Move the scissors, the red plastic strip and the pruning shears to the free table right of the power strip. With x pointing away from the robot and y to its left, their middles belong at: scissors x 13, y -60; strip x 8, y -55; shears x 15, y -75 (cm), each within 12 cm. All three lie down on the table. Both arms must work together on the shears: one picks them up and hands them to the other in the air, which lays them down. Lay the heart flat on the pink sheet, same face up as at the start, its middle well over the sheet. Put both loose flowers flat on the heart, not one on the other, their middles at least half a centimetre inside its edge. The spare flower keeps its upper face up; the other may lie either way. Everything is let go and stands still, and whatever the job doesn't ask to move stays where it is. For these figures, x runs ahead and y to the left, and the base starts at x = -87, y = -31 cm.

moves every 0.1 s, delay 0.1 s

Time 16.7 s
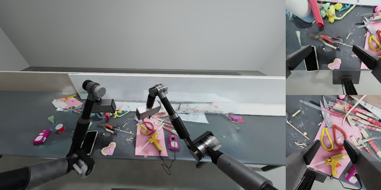C539 R507655362489598515582501557046e570627297 L441636357500598521600500501082e420634294 E500539

R498535503499486499500
R499534502e511508497
R499525499e510505499
R501515500
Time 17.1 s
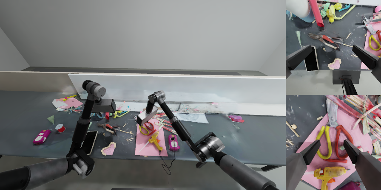C539 R507668362488598513575501567046e574630296 L441636357500598521600500501082e420634294 E500539

R501507500
hold
hold
hold
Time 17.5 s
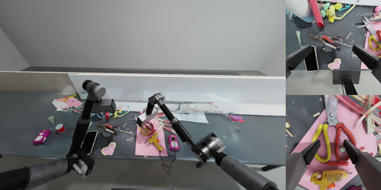C539 R507670363488598513575500567046e575631296 L441636357500598521600500501082e420634294 E500539

hold
R500502500
R499504499500499500500
R500504499
R500504499
R500505500
R500505500e507499504
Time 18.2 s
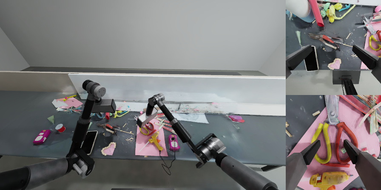C539 R506672362488598513574501567046e576631296 L441636357500598521600500501082e420634294 E500539

R500504500e508498505
R502504501
R501504500
R500505500
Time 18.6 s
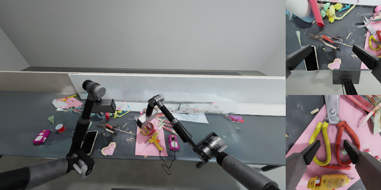C539 R507674362488598513574500567046e577631296 L441636357500598521600500501082e420634294 E500539

R500504500
R500504500
R500504500
R500503500e505499504
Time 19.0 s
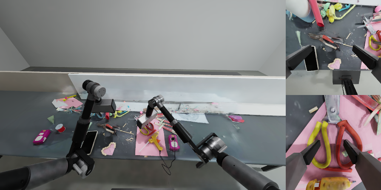C539 R506676362488598513574501567046e578631296 L441636357500598521600500501082e420634294 E500539

R500503500e506498504
R501504500
R501504500
R500504501
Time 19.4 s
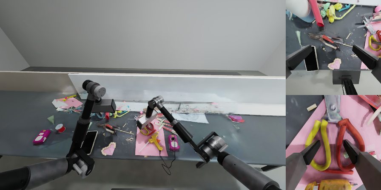C539 R506677362488598513574500567046e579631296 L441636357500598521600500501082e420634294 E500539

R500504500
R500504500
R500500500
R500500500
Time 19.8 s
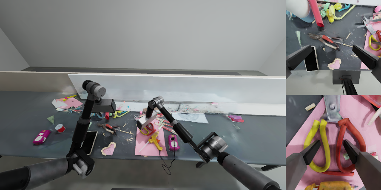C539 R506678362487598513574501567046e579631296 L441636357500598521600500501082e420634294 E500539

R500501500
R500499500
R501499499
R500498499
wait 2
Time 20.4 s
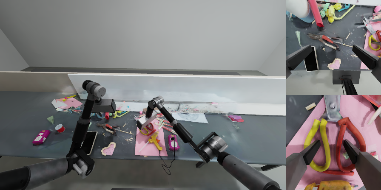C539 R506677362487598513574501567046e579631296 L441636357500598521600500501082e420634294 E500539

hold
R500500500500500500460
R501500500500500500460
R500499500500500500466
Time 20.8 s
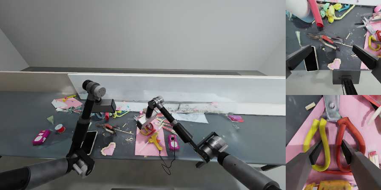C539 R506677362487598513574501567035e579631296 L441636357500598521600500501082e420634294 E500539

R500499500500500500466
R500499500500500500466
R500498500
R501491499496500496490
R502485497493500493490e488478519
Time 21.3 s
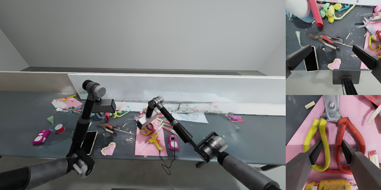C539 R507677362489599511574501567035e579631297 L441636357500598521600500501082e420634294 E500539

R508484491494499495490e498487512
R515486485496499497490
R525485480498502498490
R534482478498504498490
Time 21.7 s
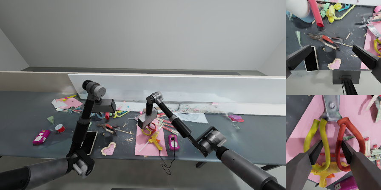C539 R512671356497600503574500567035e579627301 L441636357500598521600500501082e420634294 E500539

R542476483500507499490
R547472487502510501490
R553476486503511501490
R556480486503511501490
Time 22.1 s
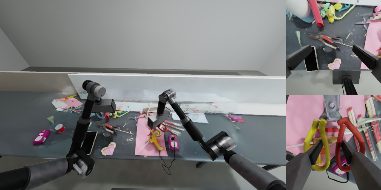C539 R534659348498600505583499556035e593633297 L441636357500598521600500501082e420634294 E500539

R558489486503511501490
R560494487503511502490
R562499485502511501490
R561501485503511501490
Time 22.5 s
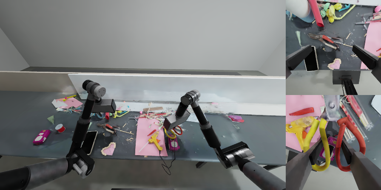C539 R556655343497600509590499544035e608638291 L441636357500598521600500501082e420634294 E500539

R562501486503511501490
R561501485502511501490e537510468
R562502486502511501490e537508466
R560503485502511501490
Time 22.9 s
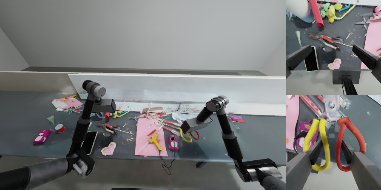C539 R585655336496599514596500527035e627643276 L441636357500598521600500501082e420634294 E500539

R554510487502510500490
R546519489502509500490
R534530492501505500490
R525538494
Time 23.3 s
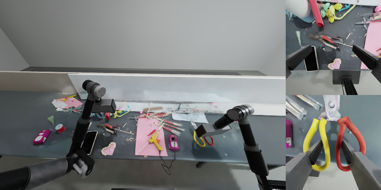C539 R604662333497598518599500515035e639645261 L441636357500598521600500501082e420634294 E500539

R517537495
R511532495
R506522497
R503514498
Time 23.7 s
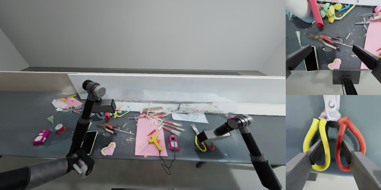C539 R608675331497598517599500515035e643646250 L441636357500598521600500501082e420634294 E500539

R501508499
R500506499
R500503500
hold
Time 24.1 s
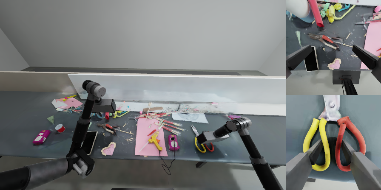C539 R609678331497598517599500515035e644646248 L441636357500598521600500501082e420634294 E500539

hold
hold
R500500500500500500514
R500500500500500500512
R500500500500500500506
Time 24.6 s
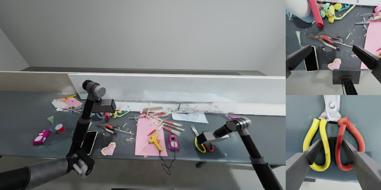C539 R609678331497598517599500515044e644646247 L441636357500598521600500501082e420634294 E500539

hold
hold
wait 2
R500493500
R500486500
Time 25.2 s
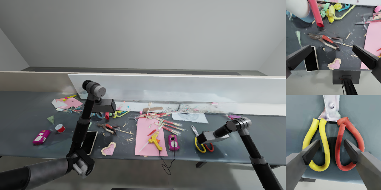C539 R609677331497599517599500515047e643646249 L441636357500598521600500501082e420634294 E500539

R497471501500504501500
R495458502499509501500
R484459505499512501500
R475464507499514501500
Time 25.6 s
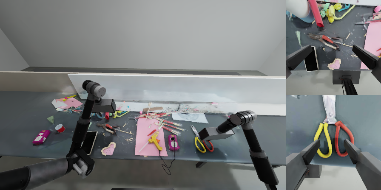C539 R608665331498599515600501505047e640645257 L441636357500598521600500501082e420634294 E500539

R462477509499515501500
R449488510499515502500
R440494510498515502500
R436498510497516502500
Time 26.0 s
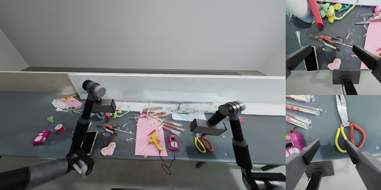C539 R591657334500599513598502481047e623646272 L441636357500598521600500501082e420634294 E500539

R432499510497517502500
R434499510497517501500
R433499509497516502500
R434498509498516502500
